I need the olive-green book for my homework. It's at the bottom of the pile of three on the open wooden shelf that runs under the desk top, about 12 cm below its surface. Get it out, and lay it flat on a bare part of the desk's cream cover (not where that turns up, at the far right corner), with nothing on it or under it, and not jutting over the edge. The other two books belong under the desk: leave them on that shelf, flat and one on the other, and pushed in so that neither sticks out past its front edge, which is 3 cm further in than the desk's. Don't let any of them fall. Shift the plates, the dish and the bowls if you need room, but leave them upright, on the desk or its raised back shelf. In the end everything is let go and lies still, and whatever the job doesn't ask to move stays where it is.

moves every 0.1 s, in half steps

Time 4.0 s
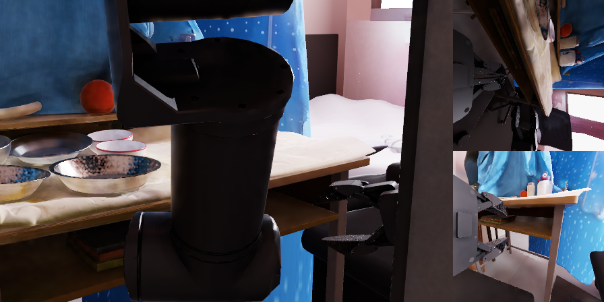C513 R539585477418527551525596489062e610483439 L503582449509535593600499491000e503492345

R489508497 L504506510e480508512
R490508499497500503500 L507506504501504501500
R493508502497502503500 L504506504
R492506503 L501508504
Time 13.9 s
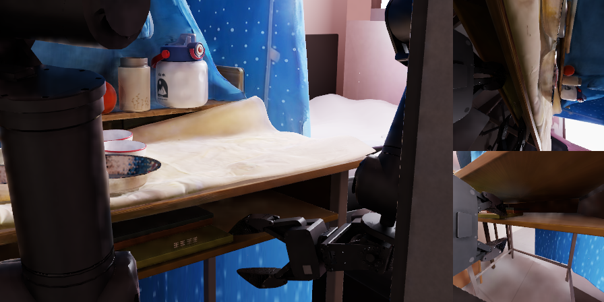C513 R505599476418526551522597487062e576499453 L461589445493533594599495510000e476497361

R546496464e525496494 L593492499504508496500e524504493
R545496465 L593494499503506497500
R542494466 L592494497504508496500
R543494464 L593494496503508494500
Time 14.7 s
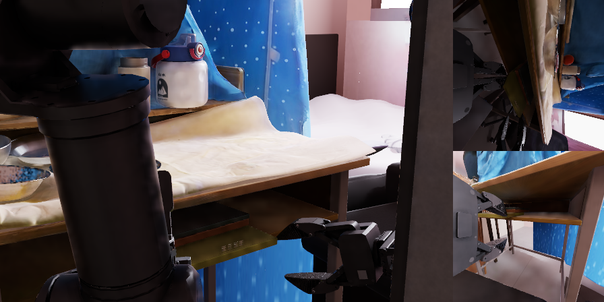C513 R524599472417526550523597487062e585497453 L480589441494532595599494508000e482497358

R529492519 L488492480503508497500
R517480520 L479482493
R502470510 L476472507
R470472485502496507494 L515472531
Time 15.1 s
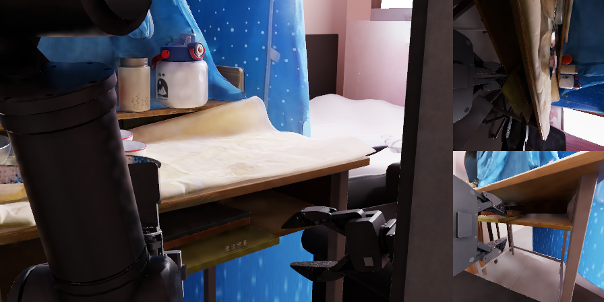C513 R526595475416525549521597487061e593496457 L478586441496532595600494506000e477495354

R453484474503490508494 L539486543
R442492471503486508490 L549494547
R443492472503486508492 L546496550
R466494483503492506495 L526496531
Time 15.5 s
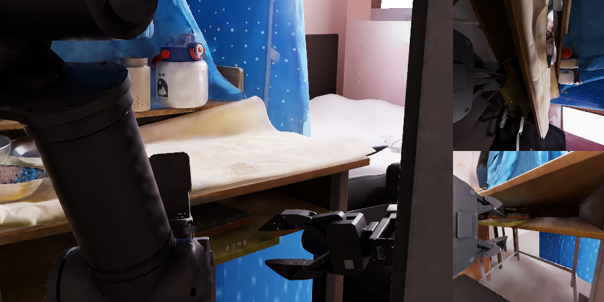C513 R516593471412520543517598490052e588497456 L486585449497532595600494506000e478496356

R469494483501492504493 L524496527
R466496481503490503494 L524500527500500503500
R463494481503492506495 L530496532
R479496488501494504500 L516496521
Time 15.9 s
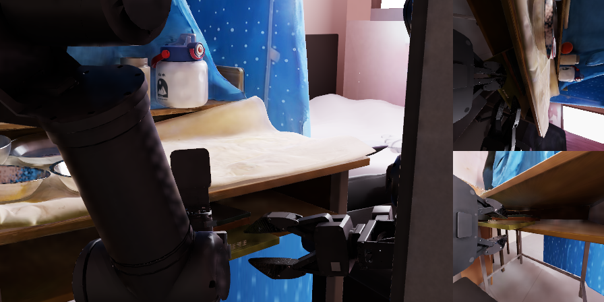C513 R509592468409516538514599493045e583498455 L491585455497531595600494505000e480497358

R483498489501494501494 L510498515e514502503
R483498489501494501494 L513500515e516504504
R483498489 L510500515
R486496489501496504500 L507502513
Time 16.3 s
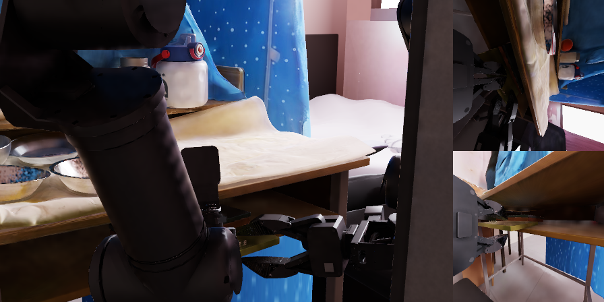C513 R506592466408515536513599494040e581499455 L494585457497531595600494505000e483498359

R489496489 L506504508
R489498492 L503502508
R489498492501496501500 L503500508
R489498492 L503500508
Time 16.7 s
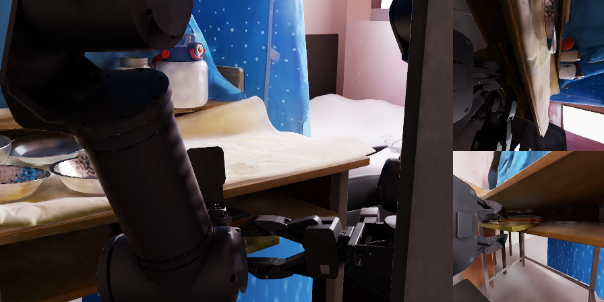C513 R505591466407513534513599495040e578499455 L495586459497531595600494505000e484498361

R489498492 L504500510
R491498492 L503500508
R496498493
R499498496
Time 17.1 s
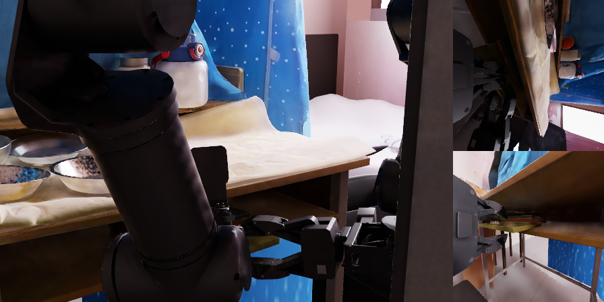C513 R503591465407513534512599495040e577499454 L496586460497531595600494505000e484498361

R499498496
R500500494e494502506
R501500496e494502506
R496496493
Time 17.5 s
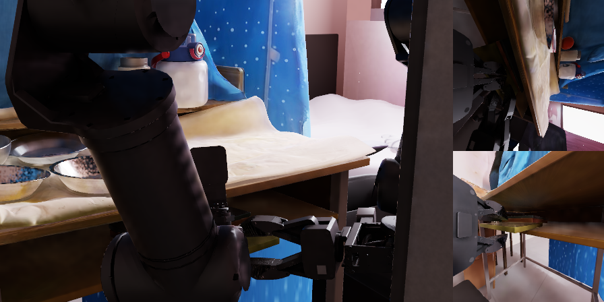C513 R503591464407513533512599496040e577499455 L496586460497531595600494505000e484498361

hold
R503502503
hold
hold
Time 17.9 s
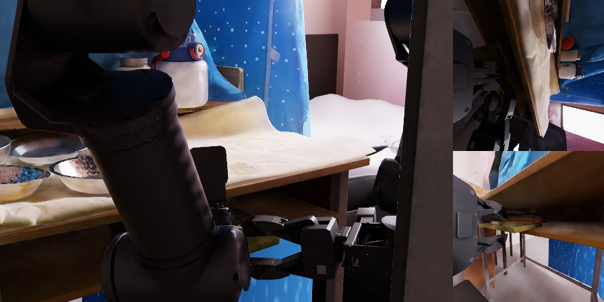C513 R503591465407513534512599495040e577499455 L496586460497531595600494505000e484498362

hold
hold
hold
R500500500499498501460 L490498516
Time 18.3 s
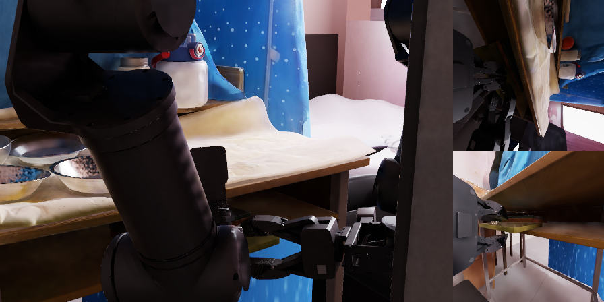C513 R503591464407513533512599495034e577499455 L496586460497531595600494505000e484498362

R500500500499498501460 L482496533
R507502493500500500471 L483490534
R514508483499500496485 L489492526
R528506466499500496485 L495498517
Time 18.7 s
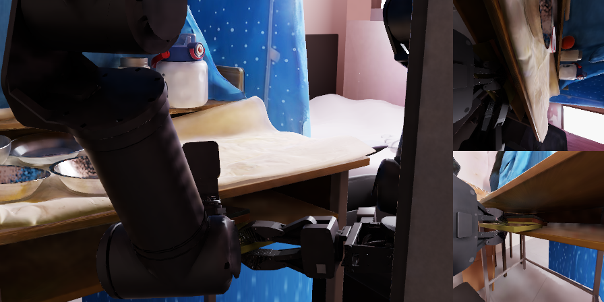C513 R504590464407511534510599496015e577499454 L494585466497531595600494505000e482499363

R543506450497498494485 L495498517
R550508443496498496490 L492500514
R553508443493498496490e510494470 L489502511
R553502451491500497490 L489500506
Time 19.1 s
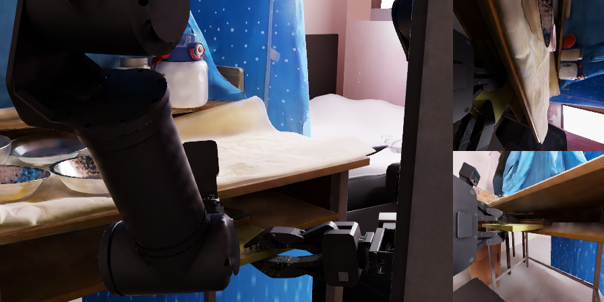C513 R511589454407512534510599494014e580498450 L493586468497531595600494505000e482499364

R555494455492500500490 L490496502
R558486475490500502490 L484486473
R556480491490500502490 L475480448
R566484495 L474484432499502501514
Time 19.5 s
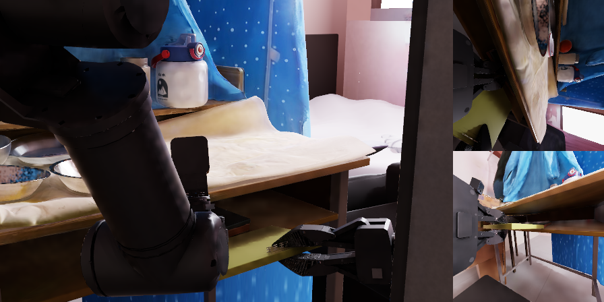C513 R522586450407513533510599488012e590496451 L490583462497531595600495505001e478497359

R571486488 L478482434497506500514
R569482486496500501490 L475482437496506501512
R544488492 L484488459
R537472500 L487492459499504501520
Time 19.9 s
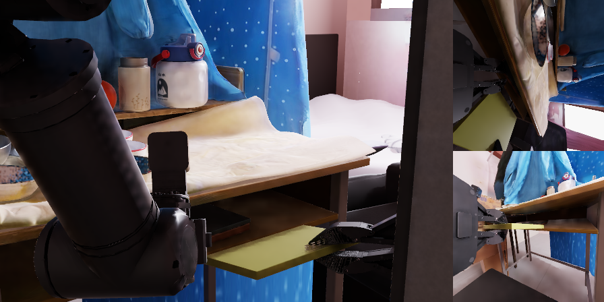C513 R534584449407515533511598487012e599493453 L485580451499533594600496502016e472492349

R538450504497500503490 L482490449499506501519e488480463
R554444505 L474492432496506501514
R533462501 L480492458499502501505
R518456501497502500490 L480494461499504501525
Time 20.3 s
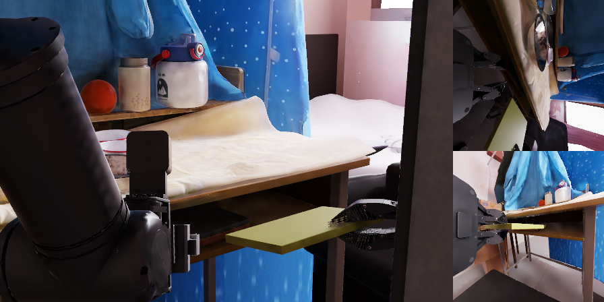C513 R541575450407516533512598486012e611486459 L482579441503534594600497498035e469488343

R516438507 L478496448499506501524
R526426508496500501490 L471500432496506501518
R514452503 L482502455496504501507
R510452507e538462515 L482500455497504503525
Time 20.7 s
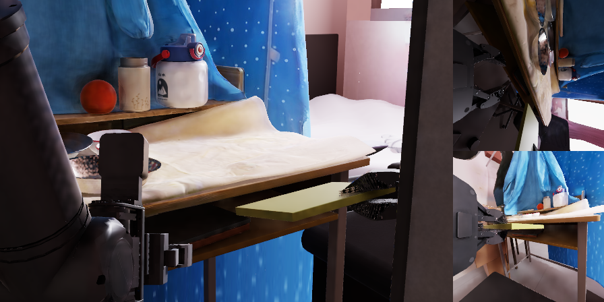C513 R545565451407517532513598484012e621478465 L477578432506536593600498495059e466484339

R511436511499500501490e546452522 L481496445499506501524
R520426517499500499490 L474502430494508503518
R510450507 L482502455496504501507
R500452514497500503490 L494500483
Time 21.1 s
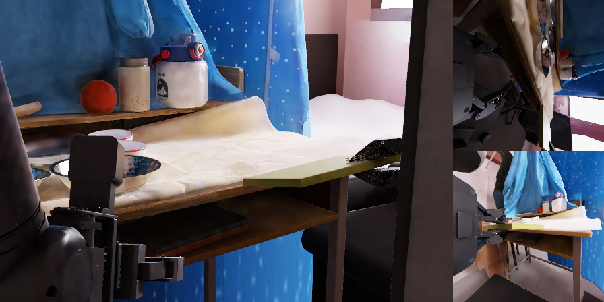C513 R548554454407519532514598483012e628470471 L473578422508538592600500491080e464482337

R498442528 L503498497
R500432537499500501490
R499456521
R482472530497500503490
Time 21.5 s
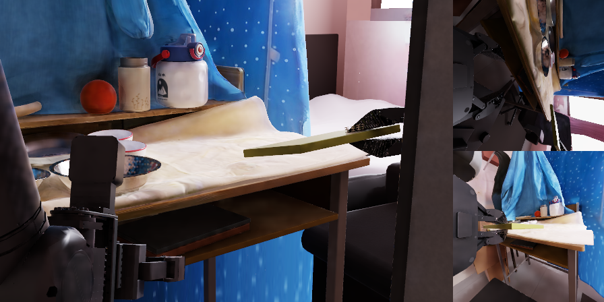C513 R548545460408520532515597482012e631463478 L474578422509538592600499491080e464482336

R468476550e507476530
R460470564499500501490e505472535
R476478538
R472488534
